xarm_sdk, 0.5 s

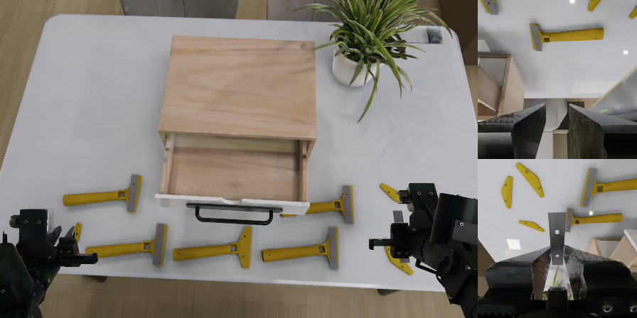R 314 -318 233, 38 -1 -92, 1 100 -1, 17. L 312 319 235, 74 0 -67, 1 100 1, 24. Camera 154 -14 969, 39 1 -92, 1 -100 -1
right.set_servo_cartesian([313.6, -318.2, 233.3, -179.3, 22.5, 179.9])
right.set_gripper_position(169)
left.set_servo_cartesian([312.5, 318.5, 234.7, 179.1, 48.1, 179.0])
left.set_gripper_position(245)

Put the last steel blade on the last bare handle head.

right.set_servo_cartesian([311.2, -320.7, 234.2, -179.9, 22.9, 181.0])
right.set_gripper_position(13)
left.set_servo_cartesian([312.6, 318.5, 234.9, 179.1, 48.1, 179.0])
left.set_gripper_position(238)
